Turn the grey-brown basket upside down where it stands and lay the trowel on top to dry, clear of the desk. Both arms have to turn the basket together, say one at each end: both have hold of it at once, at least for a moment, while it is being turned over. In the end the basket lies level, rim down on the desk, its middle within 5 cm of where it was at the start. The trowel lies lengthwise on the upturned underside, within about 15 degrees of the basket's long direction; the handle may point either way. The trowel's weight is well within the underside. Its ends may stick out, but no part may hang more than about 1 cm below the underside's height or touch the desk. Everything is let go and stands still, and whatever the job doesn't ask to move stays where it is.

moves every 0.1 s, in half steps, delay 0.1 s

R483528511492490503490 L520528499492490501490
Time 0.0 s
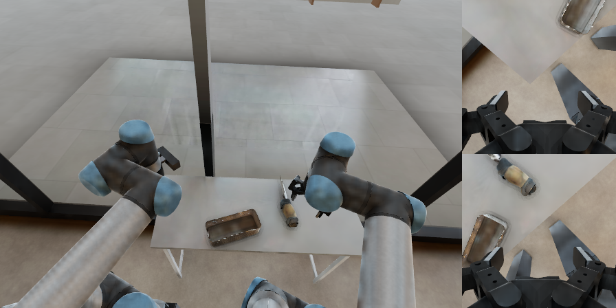C547 R570668346499600498573499432085 L446668353500600498571499430085

R468558524484478505490 L540558497484478501490
R449590536475462510479 L562590493472462504479
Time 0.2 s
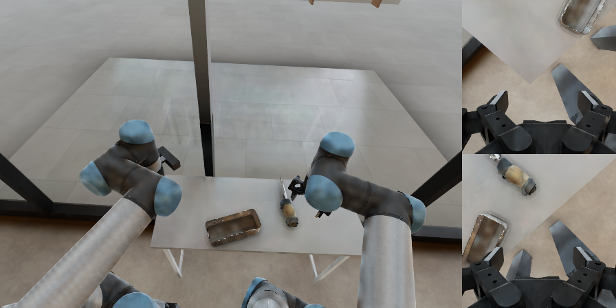C547 R569669346499600497574499433085 L446669353500600497572498430085

R437614545465450513480 L575614490462450505479
R425632550455436515478 L587634488452436508477
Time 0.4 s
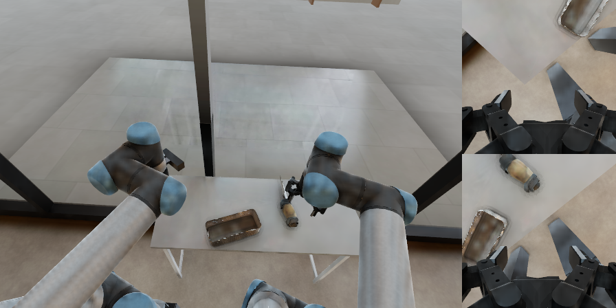C547 R567673349498600493578497438075 L449673353500600493576495436076

R420644552449426518479 L595644485446426508479
R418650554443418520479 L599652485440420508477
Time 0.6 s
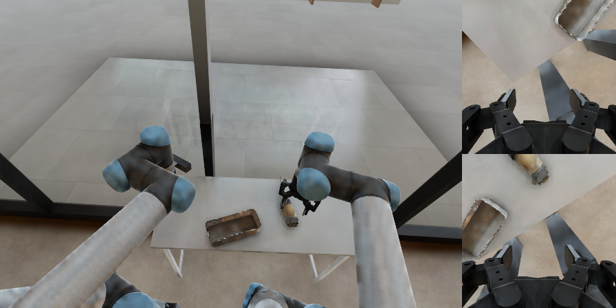C547 R563681352496599484585495448064 L455681353500599484584491446065

R416654556439414521479 L601656484436414509479
R416656554439412521480 L601658484435412511478
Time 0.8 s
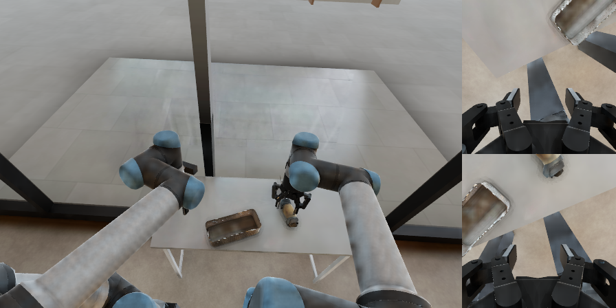C547 R558689355496596472593493464054 L461689353503596472591487462055

R418656554439412521481 L599658485435412511480
R422652552441416520490 L595652485437416511488
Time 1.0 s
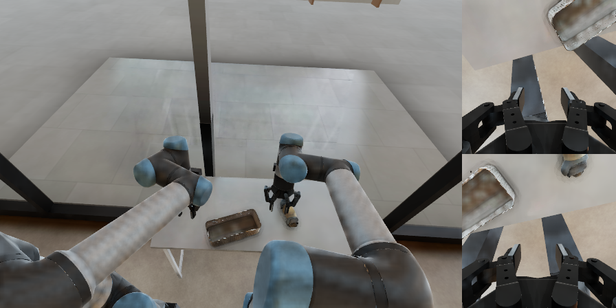C547 R553698359498591460598494482043 L467699352507592461597484481044

R425648550443420520491 L589648485440420508491
R433636545451430518500 L581636486446430508500
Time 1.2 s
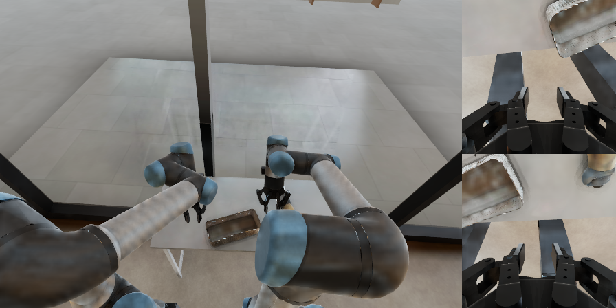C547 R548707362503586449600497500034 L473708351513586451599485501035

R439628541457440515500 L573626489454440507500
R456594527469458510500 L553592490466458505500
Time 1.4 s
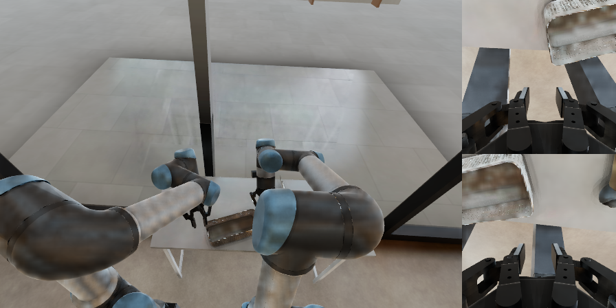C547 R544716365508580441599502516034 L478716351520580444598487517034

R469564516478472506500 L533562492478472504500
R482536507488484503500 L518536493488484503500
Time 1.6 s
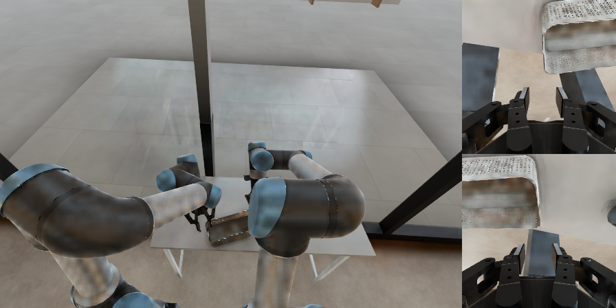C547 R541722368512576436597506525034 L482722351525576440596490528034

R490518503494492500500 L506520494492492501500
R496510500 L502512494
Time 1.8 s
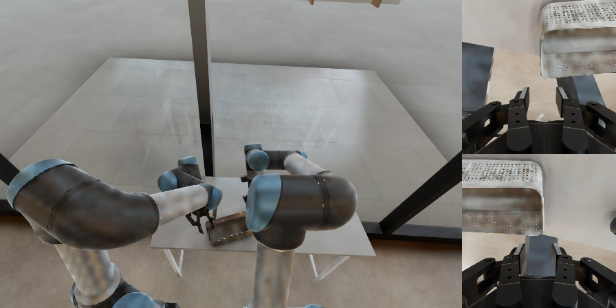C547 R540725369514574435595508529034 L484725350528574439594492532034

R498506498 L500508494
R500502498 L498504496
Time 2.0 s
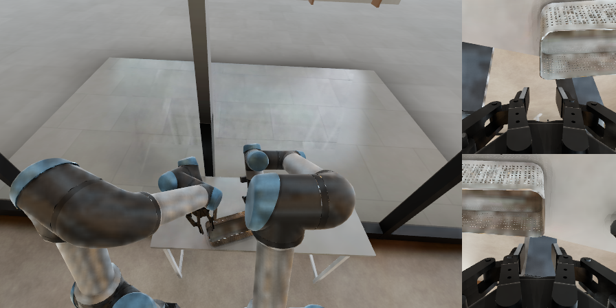C547 R540725369515574434595508530034 L484725350528574439594492533034

R500502498 L498502496
hold
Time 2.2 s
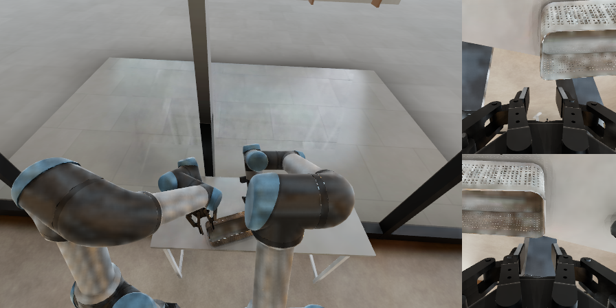C547 R540726368515574434595508530034 L484726350528573438594492533034

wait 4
R502522498 L500522502
R504546498500502500500 L502546504502502502500
R504570498 L502570506
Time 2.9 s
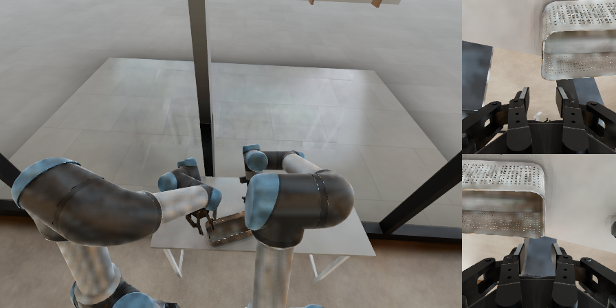C547 R540726368515574434595508530034 L484726349528573438594492533034

R506588498500504502500 L504588506502504502500
R506594498 L504594504
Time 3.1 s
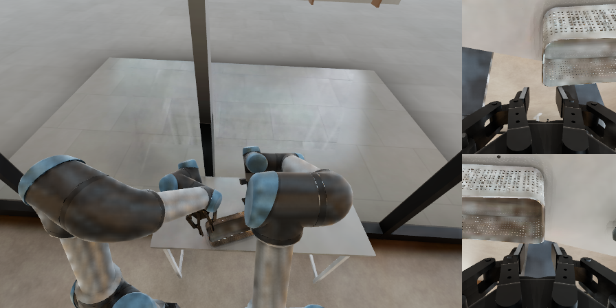C547 R540730368515574434595508530034 L484730350528574438594492533034

R506596498 L504594504
R506578498500502500486 L504576502502502500486
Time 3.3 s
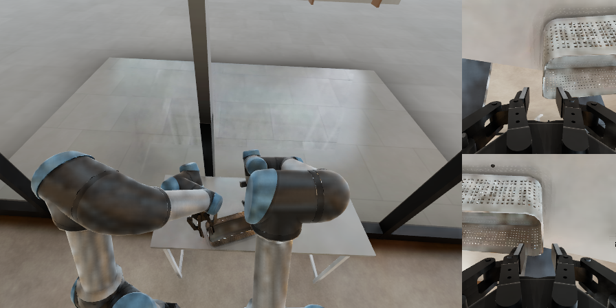C547 R540735368514574434595508529034 L484735350527574438594493532034

R504560498498502500486 L504558502502500500486
R504538498498502500478 L504538500500500500478
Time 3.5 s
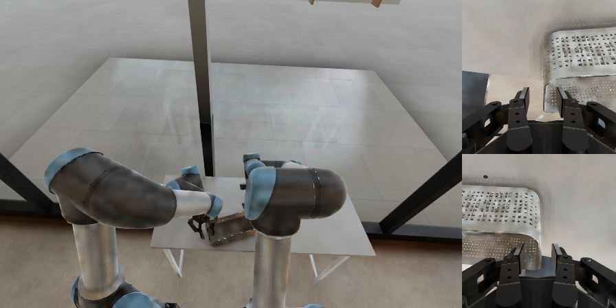C547 R540740368514574434595508529034 L484740350527574438594492532034

R502520498498502500478 L502522500500500500478
R502510500500500500485 L502512500500500500483
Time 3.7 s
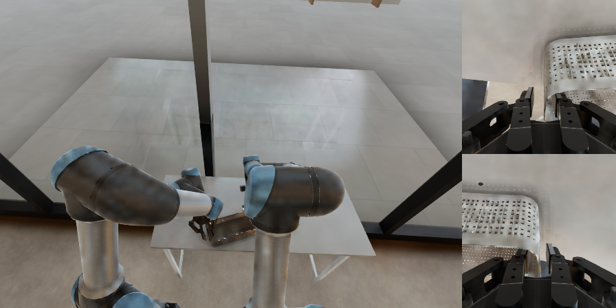C547 R540743368514574434595508529020 L484743350527574439594492532022

R502504500500500500486 L502504500500500500486
R502502500500500500488 L502502500500500500486
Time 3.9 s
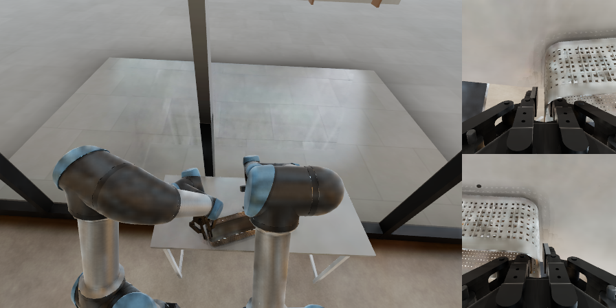C547 R540744368514574434595508529012 L484744350527574439594492532013

R502500500500500500488 L502500500500500500488
R502500498500500500494 L502500500500500500493
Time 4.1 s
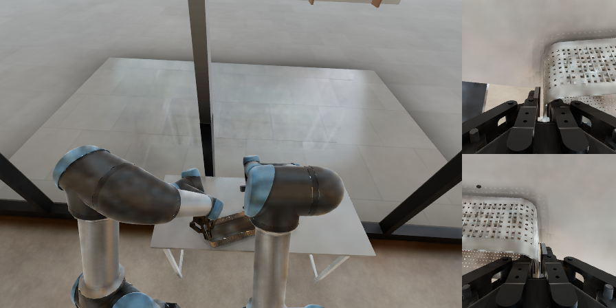C547 R540744368514574434595508529006 L484744350527574439594492532007

R502500498500500500494 L502500500500500500494
hold
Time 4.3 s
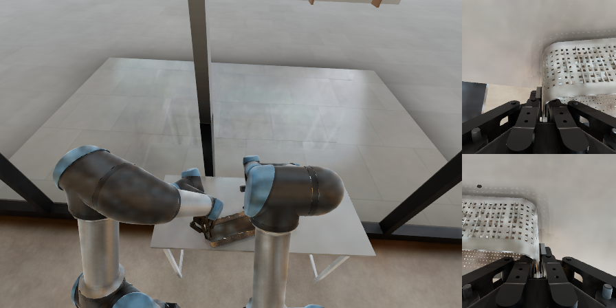C547 R540744368514574434595508529003 L484744350527574439594492532003

hold
R502486500 L500486500
R502472500 L500472500
R504456502506502502497 L500458502504502502497
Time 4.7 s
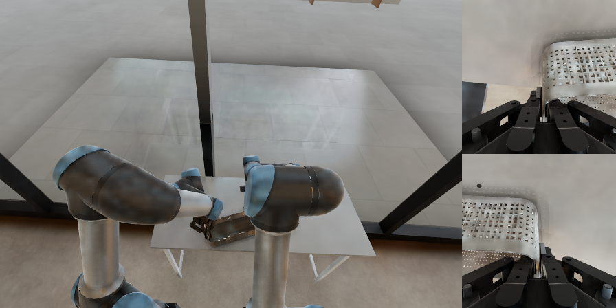C547 R540743368514574434595508529003 L484743350527574439594492532003

R504446506510504503497 L501446508510502503497
R505444510525506508497 L501446518525506508497
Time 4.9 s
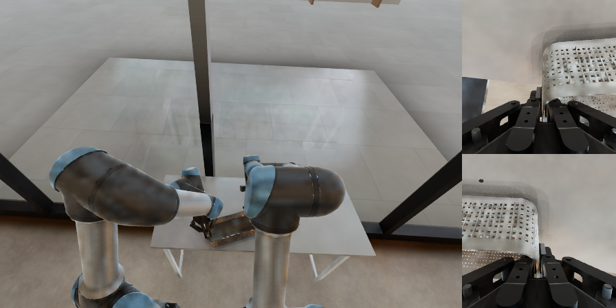C547 R540741368514574434595508529003 L484741350527574439594492532003

R507448514537508511497 L500448526537508511497
R507456518553512514497 L501458538553512514497
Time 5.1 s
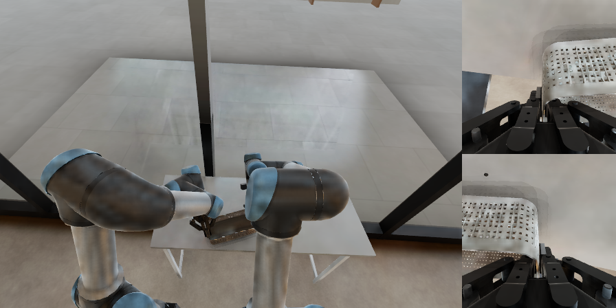C547 R540738368512576436596508528003 L484738351525577441595492531003

R508466521565514517497 L499466546563514517497
R510474527578516518497 L500476554576516518497
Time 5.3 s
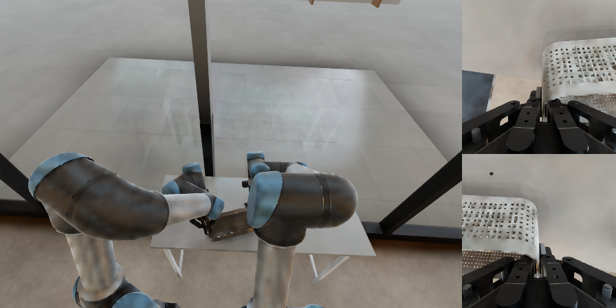C547 R541736369509582444596508527003 L484735353522583449596492528003

R510480529584518520497 L501480562584516520497
R510484533592520519497 L501486566590518519497
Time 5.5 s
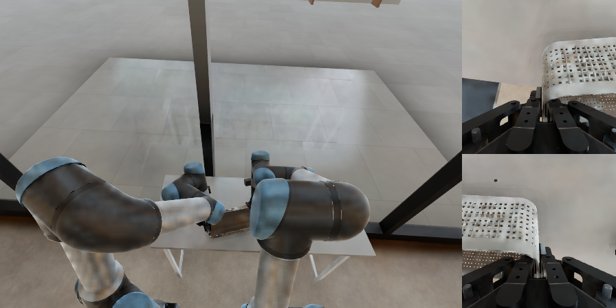C547 R541734370504590456596508525003 L484734356516591461597492523003

R511488535596520519497 L501490570594518517497
R511492537598520517497 L503492572595518515497
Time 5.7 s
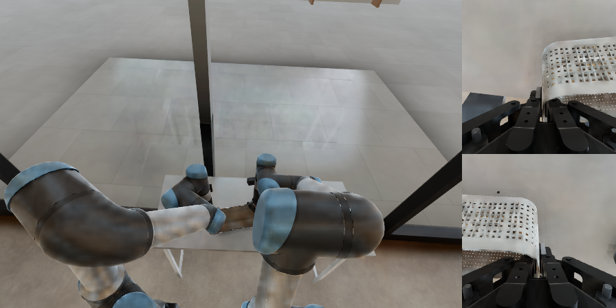C547 R541734372498596473597508523003 L484733360511597477598493518003

R511494537599520515497 L503496574597520513497
R511498537599520513497 L503500574597520511497
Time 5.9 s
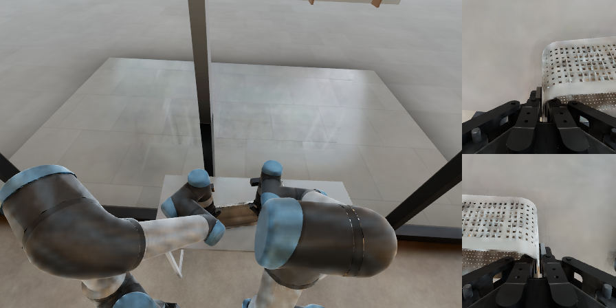C547 R542734374494600493598507520003 L484733364507600497599494513003

R511500537599520511497 L503502574597520509497
R509504535595520509497 L505506570595518507497
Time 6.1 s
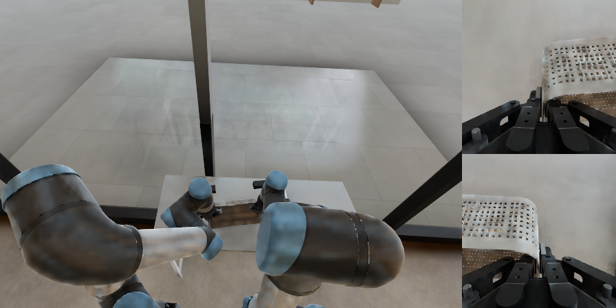C547 R542735376491599514598506518003 L484734369504599517600494507003

R508506533591518507497 L505512568591518505497
R508512529587518506497 L505516562585516504497
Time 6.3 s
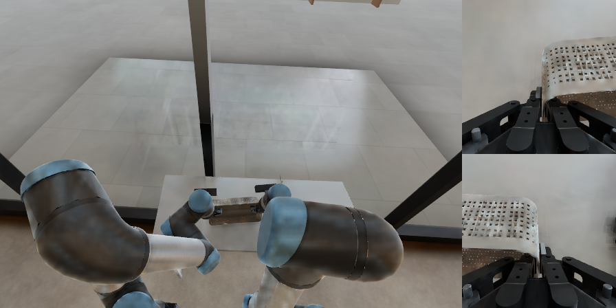C547 R543735379490594533599505515003 L484734374504593536600495502003

R506516528583516504497 L504520558578516502497
R506522524572514503497 L504522548566514501497
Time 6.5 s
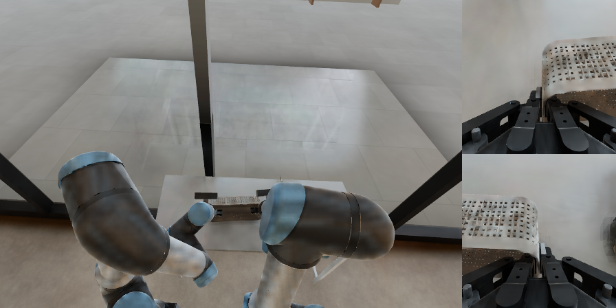C547 R543736381491587548599504512003 L484736378504585552600496498003

R503526520566514503497 L503526540558512500497
R503528514552510502497 L502528528542508501497
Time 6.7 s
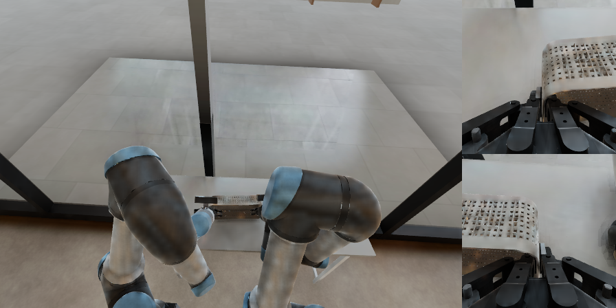C547 R543738382492580560599503510003 L485737381506577564600498494003

R501526508540508501497 L501528520532506500497
R500522504526506502497 L501526510520504501497
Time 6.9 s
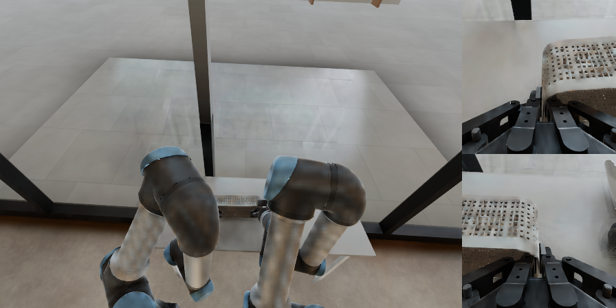C547 R544739383493572569600502508003 L485739383507570571600498492003

R502518502516504501497 L502522506510504499497
R502512502508502501497 L502516502
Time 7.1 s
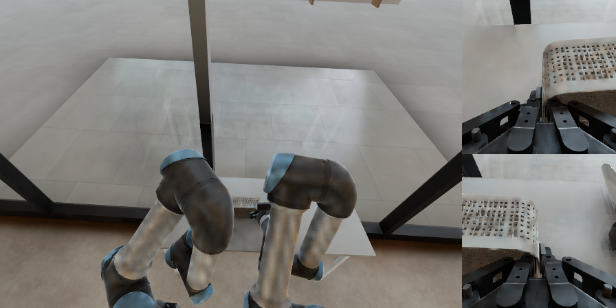C547 R543741384494568573600502507003 L485740384507566575600499491003

R502506502 L502510502
L502506500
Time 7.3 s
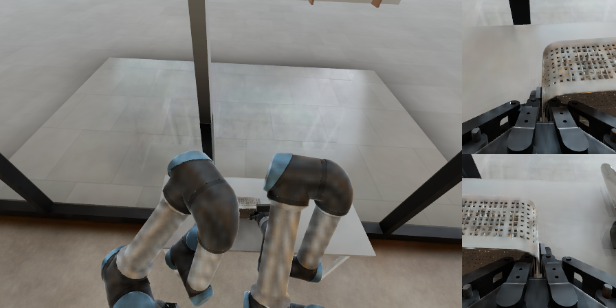C547 R543742383494566575600502506003 L485741384508565575600499491003

L502504500
hold
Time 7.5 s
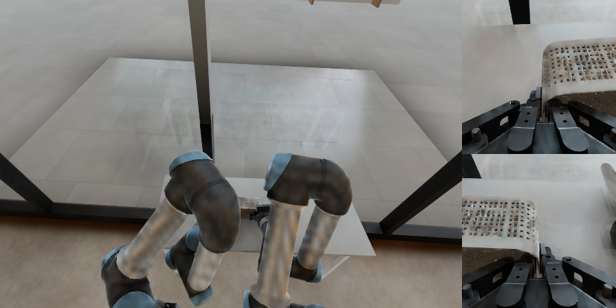C547 R543742383494566575600502506003 L485741384508565576600499490003

hold
hold
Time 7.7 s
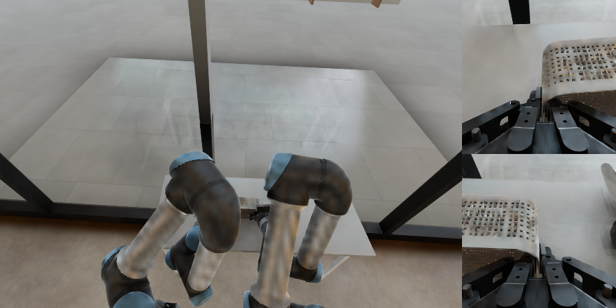C547 R543742383494566575600502506003 L485742384508565576600499490003

hold
hold
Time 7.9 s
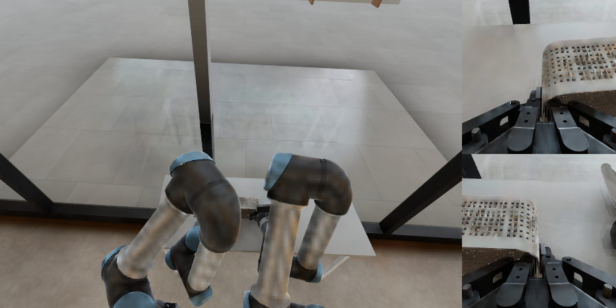C547 R543742383494566575600502506003 L485742384508565576600499490003

R502500502500500500525
R502500500500500500525 L502500498
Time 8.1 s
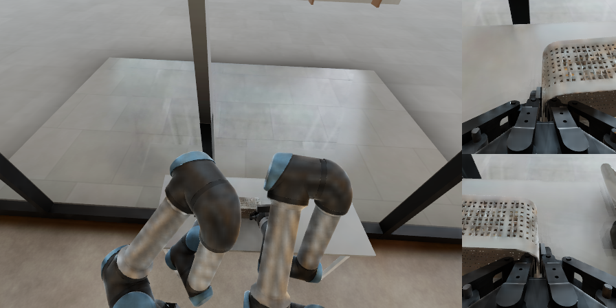C547 R543742383494566575600502506003 L485742384508565576600499490003

R502500498500500500525 L502500496
R502500498500500500525 L502500496
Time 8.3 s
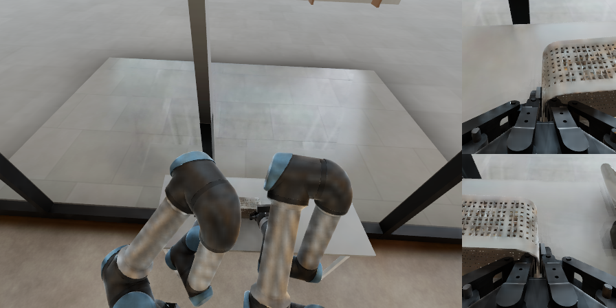C547 R544742383494566575600502506010 L485742384508565576600499490003

R502500496500500500511 L502500494500500500525
R500500494 L502500494500500500525
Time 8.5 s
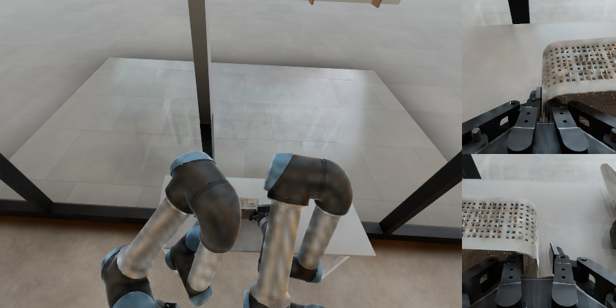C547 R544742383494566575600502506028 L485742384509565575599499490003

R500496472490500499500 L502496474488500501525
R500494452478500500500 L502494452478500502525
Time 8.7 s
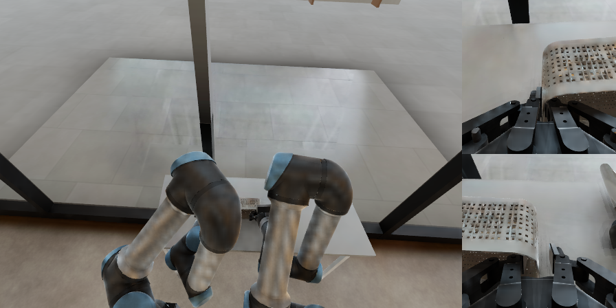C547 R544742383494566575600502506028 L485742384508565575599499490008

R501488434464498499500 L499488434462502503514
R502484422452496498500 L496484422450504504500
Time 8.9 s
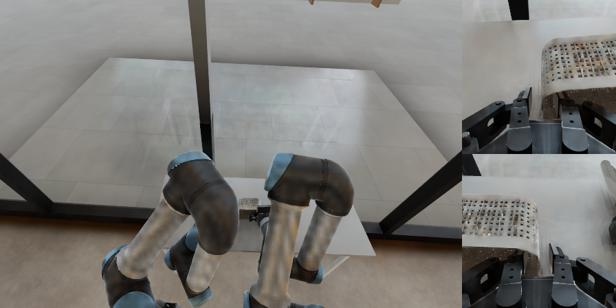C547 R544742381494568573600502506027 L485742382508568573599499490028

R502478422442490496500 L490480425440508504500
R500474424435486495500 L483478429434512507500
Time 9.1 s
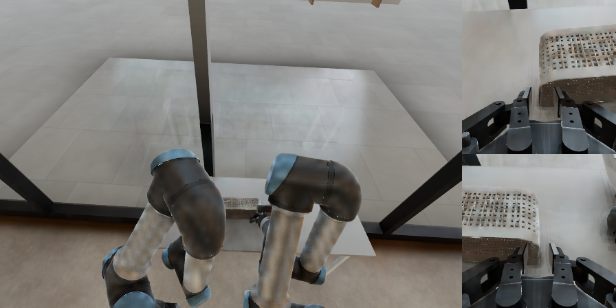C547 R544741377494575566600502507027 L485741377508575566599498489028

R501470434431478493500 L476474444430522507500
R502468442427470491500 L473470456428528507500
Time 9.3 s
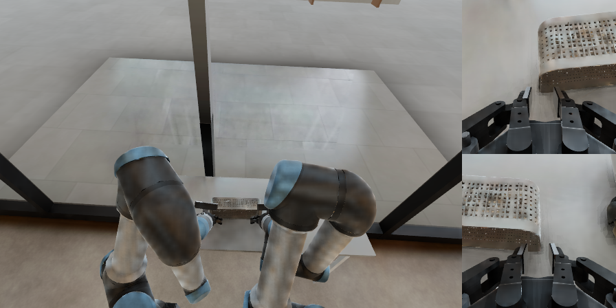C547 R544740373493583556600503509027 L484740373508583555599498487027

R509462455427458491500 L472464472428540505500
R515458465425448494500 L473460482428550503500
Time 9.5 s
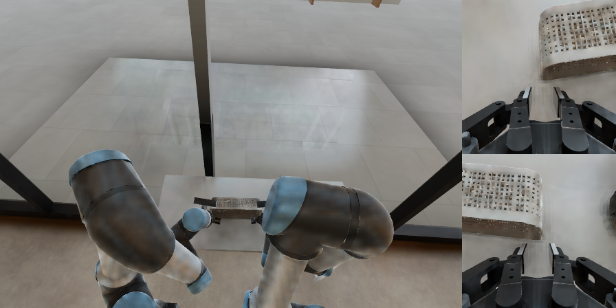C547 R544739370492590544599503513027 L483739370509591541598498482027

R522454476424434498500 L476458496430560497500
R531452488424424504500 L476456504431568491500
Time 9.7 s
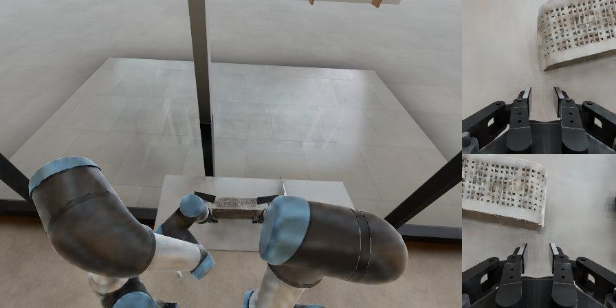C547 R545738368490595530598504521027 L481738369511596526596496473027

R534454499427418511500 L479458516433574483500
R537456511427414519500 L480460522434576475500
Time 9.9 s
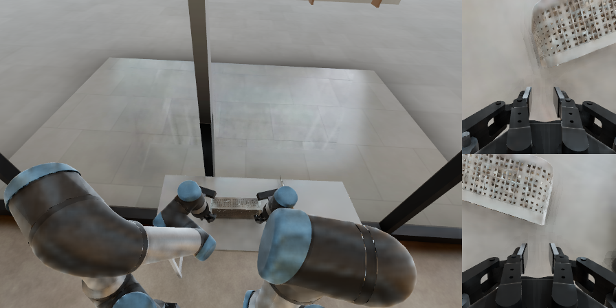C547 R546736367487598513594508534027 L480736369514599509591491461027

R534462524432414529500 L482464531435576467500
R531470534434418535500 L483468537437574459500
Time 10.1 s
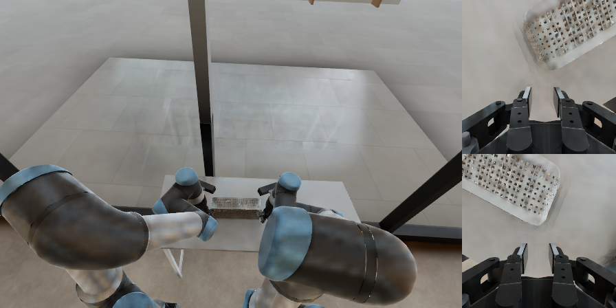C547 R548733368483598495586517548027 L479734370518598492583480449027

R525478542439422543500 L487476543438570452500
R520486549439426549500 L489482547440566446500
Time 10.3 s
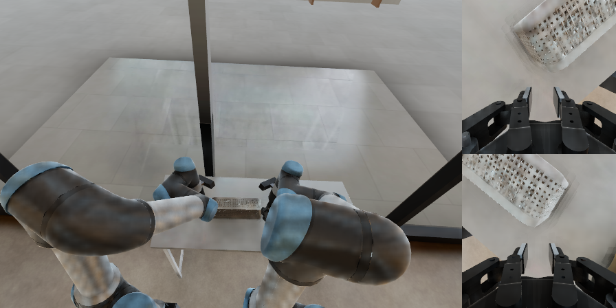C547 R550731370478594474572534561027 L478732372524593472569463438027

R516494553442432554500 L492490549441560440500
R512502553444436558500 L494496549443556438500
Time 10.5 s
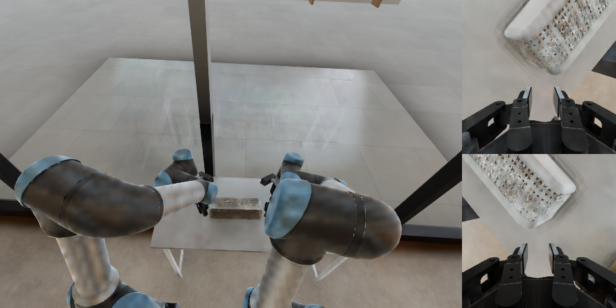C547 R551730372475589463562545565027 L477731374528587460559452435027

R506508552446444562500 L498502548445548436500
R502514550448450562500 L499508546447542436500
